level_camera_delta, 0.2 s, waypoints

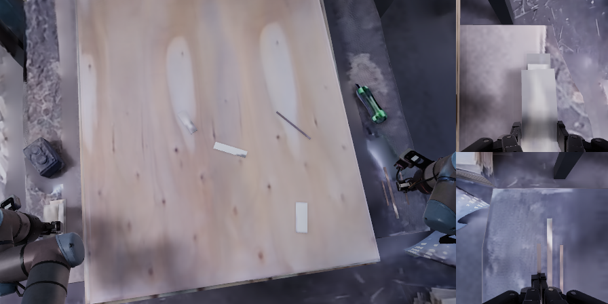R 544 1079 185, -1 100 0, -99 -1 -13, 3. L -526 1075 56, 0 100 0, -99 0 -14, 46. Camera 1141, 0 96 27, 100 0 0

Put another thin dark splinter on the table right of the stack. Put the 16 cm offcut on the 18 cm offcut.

R502539499500500500497 L497541499500500500460
